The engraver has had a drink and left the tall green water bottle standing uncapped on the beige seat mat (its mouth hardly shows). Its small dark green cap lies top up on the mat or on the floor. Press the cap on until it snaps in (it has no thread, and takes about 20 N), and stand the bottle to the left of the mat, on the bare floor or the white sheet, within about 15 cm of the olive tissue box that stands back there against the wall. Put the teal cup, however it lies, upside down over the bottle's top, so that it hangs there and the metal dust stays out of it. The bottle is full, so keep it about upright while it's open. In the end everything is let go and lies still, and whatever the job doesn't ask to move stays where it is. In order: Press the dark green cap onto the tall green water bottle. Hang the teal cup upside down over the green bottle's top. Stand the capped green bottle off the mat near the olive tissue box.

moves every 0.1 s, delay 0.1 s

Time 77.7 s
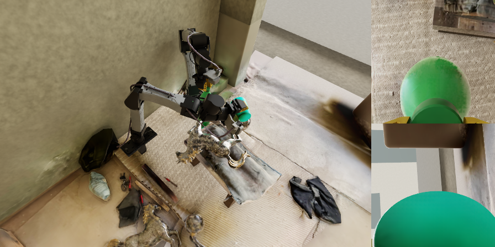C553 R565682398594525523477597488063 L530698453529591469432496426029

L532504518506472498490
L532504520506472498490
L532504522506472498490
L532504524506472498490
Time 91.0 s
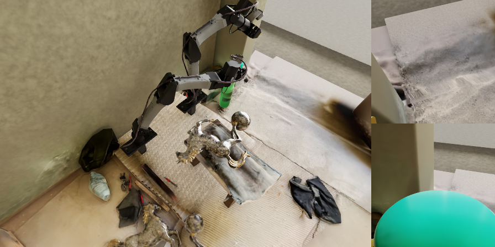C553 R573692495546516587588499453063 L599666539573557538546500411069

R504502536503502502490
R505501530502503502490
R505501528502503502490
R506502523501504503490
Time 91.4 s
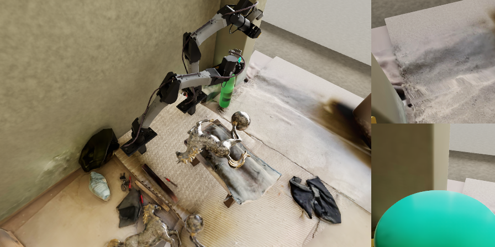C553 R573692508543513589590499456063 L599666539573557538546500411069

R507503516501505503490
R507506514500504503490
R507508512500504502490
R507508511501504502490
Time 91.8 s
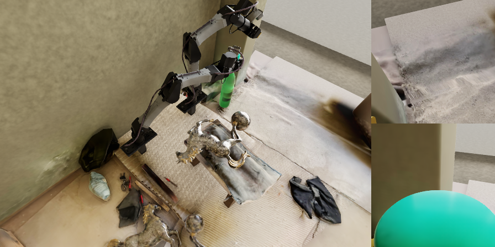C553 R573692516544513589590499456063 L599666539573557538546500411069

R505509510501504502490
R505506507501503502490
R505504504501503501490
R505505501501503501490
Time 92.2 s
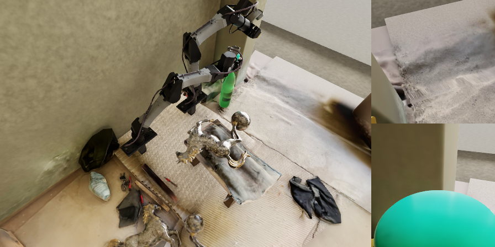C553 R573695519544514589590500455063 L599666539573557538546500411069

R505508501501503501490
R505512502500503502490
R504515502500503504490
R504516501499503504490
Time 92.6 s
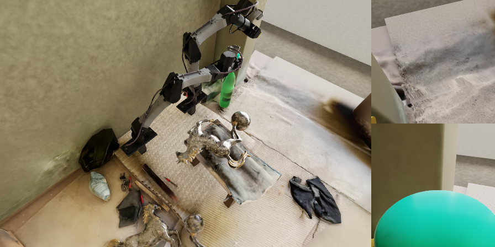C553 R573694520545512589589498455063 L599666539573557538546500411069

R504515500499503504490
R505515499499503504490
R505515499499503504490
R504515499499502504490
R504515499499502504490
R504515499499502504490
R504515499499502504490
R504515499499502504490
R504514499499502504490
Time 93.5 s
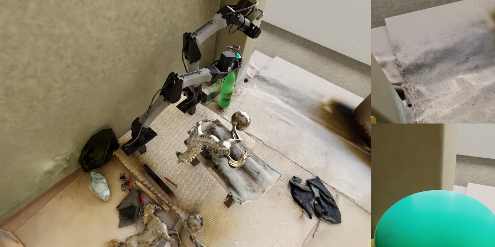C553 R573694520545512588589499455063 L599666539573557538546500411069

R504512499500502503490
R502507499
R502503499
hold
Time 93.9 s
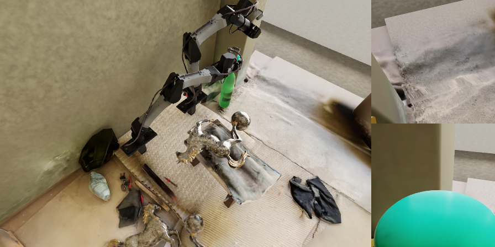C553 R574697520546513588589501454063 L599666539573557538546500411069

hold
hold
R501507500
R501514499
R500526499
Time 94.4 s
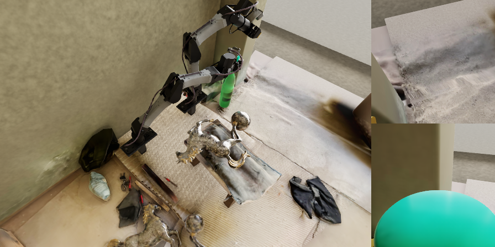C553 R574698520546512588588500453063 L599666539573557538546500411069

R499531499
R499530499
R499526499
R499518499
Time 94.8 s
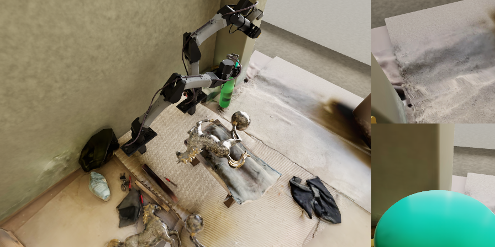C553 R574708520546513588588501453063 L599666539573557538546500411069

R499517499
R500517499
R500514499
R500515499
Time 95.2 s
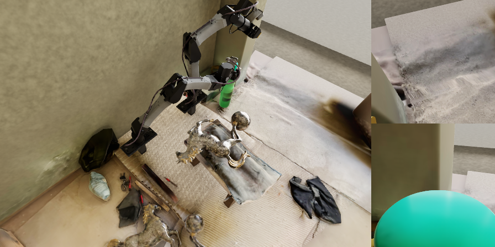C553 R574714520546513588588501453063 L599666539573557538546500411069

R500513499
R500512500
R500510499
R500510499
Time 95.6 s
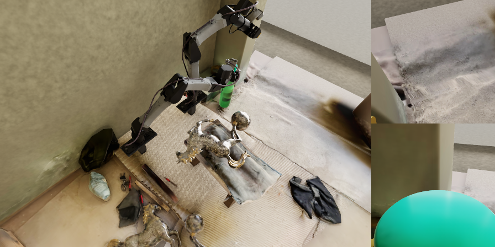C553 R574716520547513588588501453063 L599666539573557538546500411069

R500511499
R500513500
R500512499
R499511499
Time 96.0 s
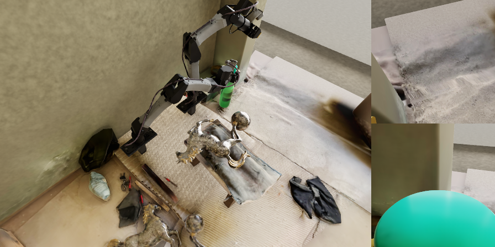C553 R574718520547512588588500453063 L599666539573557538546500411069

R499509499
R499508500
R500507499
R500507500
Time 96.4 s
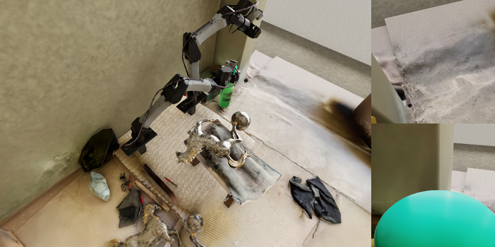C553 R574718520547512588588500453063 L599666539573557538546500411069

R500507500
R500506499
R500506499
R499506500
R499506499
R499506499
R500505499
R500505500
R500505500
R500505499
R500504500
R500505500
R500505499
R500504499
R500504499
R500504499
R500505499499500501532
R500504499499500501532
R500504500499500501525
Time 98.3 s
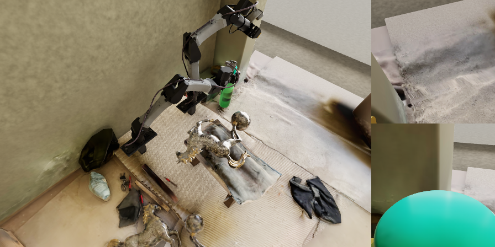C553 R574719520547512588588500453093 L599666539573557538546500411069

R500504500
R500504499
R499504500
R497503494
R494502489
R489497479
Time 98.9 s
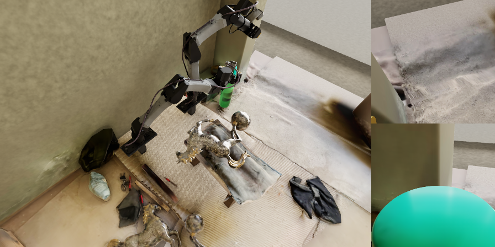C553 R573723519546515587588502453093 L599666539573557538546500411069

R485482470
R482463462502500495500
R483449460504499493500
R485448467504498492500
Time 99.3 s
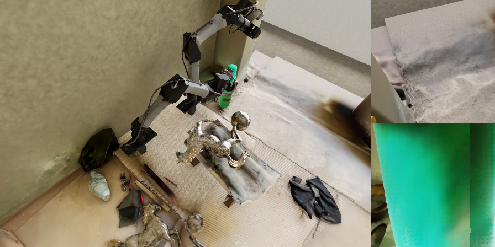C553 R568728510547519586587505451093 L599666539573557538546500411069

R484458474503498493500
R484468479502497495500
R484473482501497496500
R487471483501497495500
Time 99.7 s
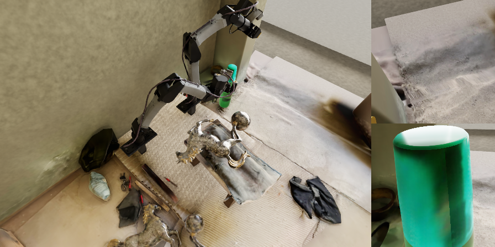C553 R565724503547518586587506451093 L599666539573557538546500411069

R489468484502498493500
R492467489502498493500
R492469490502498493500
R491471490501498494500
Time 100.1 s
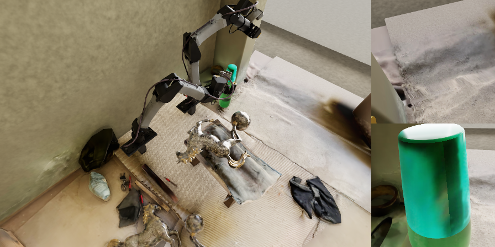C553 R563723500547517586587506451093 L599666539573557538546500411069

R491471488501498494500
R491470487502498493500
R492470488502498493500
R493472491501498494500
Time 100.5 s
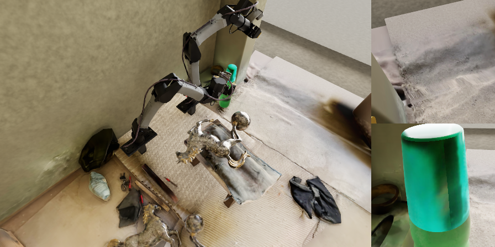C553 R562723498547517587587506451093 L599666539573557538546500411069

R494472494501498494500
R494472495501498494500
R494473495501498494500
R494474495501498494500
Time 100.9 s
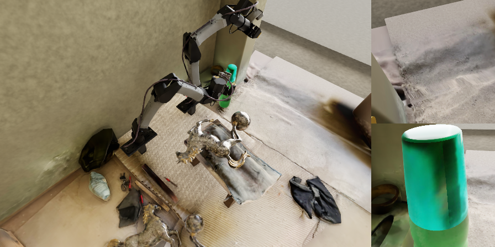C553 R562722497547517587587506452093 L599666539573557538546500411069

R494474495501498494500
R495474495501498494500
R495473495501498494500
R495473495501498494500
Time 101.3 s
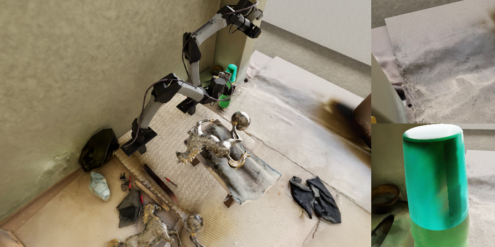C553 R562722497547517587587506452093 L599666539573557538546500411069

R495473495501499494500
R495473495501499494500
R495474495501499494500
R495474495501499494500
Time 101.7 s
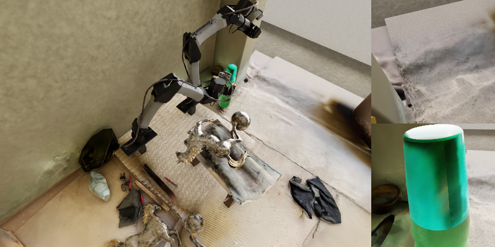C553 R562722497547517587587506452093 L599666539573557538546500411069

R500500500500500500500
hold
hold
R501499497
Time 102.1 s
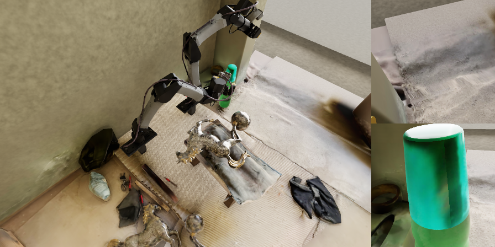C553 R562722497547517587587506452093 L599666539573557538546500411069

R501499497
R501499498
R501499498
R501499498
R501499498
R501499498
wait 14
done
